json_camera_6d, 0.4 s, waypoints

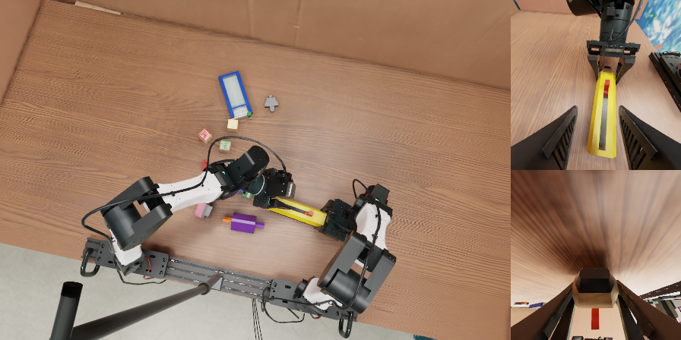R 190 144 1146, -48 9 87, -34 90 -28, 50. L 91 75 1093, 80 34 49, -21 93 -30, 53. Camera 1172, 0 -24 -97
{"right": {"position": [0.190, 0.144, 1.146], "rotation": [0.808, 0.432, 0.401, -0.340, 0.897, -0.281], "gripper": 0.050}, "left": {"position": [0.091, 0.075, 1.093], "rotation": [0.558, -0.136, -0.819, -0.213, 0.930, -0.300], "gripper": 0.053}}

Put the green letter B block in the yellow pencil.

{"right": {"position": [0.232, 0.147, 1.146], "rotation": [0.839, 0.373, 0.396, -0.304, 0.925, -0.228], "gripper": 0.043}, "left": {"position": [0.019, 0.028, 1.105], "rotation": [0.673, -0.543, -0.503, 0.350, 0.832, -0.430], "gripper": 0.054}}
